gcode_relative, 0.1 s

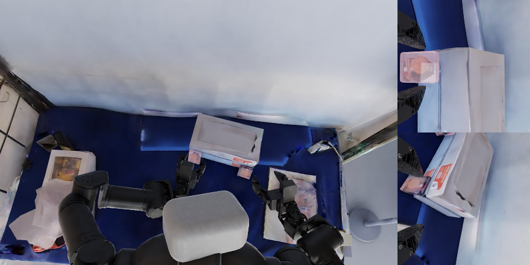R 347 -251 150, 79 22 -57, 26 -97 -1, 78. L 434 36 49, 83 -19 -52, -22 -98 0, 62. Camera 66 7 1240, 38 1 -93, 5 -100 1

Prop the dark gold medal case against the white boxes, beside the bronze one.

T1 G91 G1 X0.0 Y0.0 Z0.0 A0.0 B0.0 C0.0 S78.0
T2 G91 G1 X-7.8 Y1.6 Z6.9 A0.0 B0.0 C0.0 S62.9
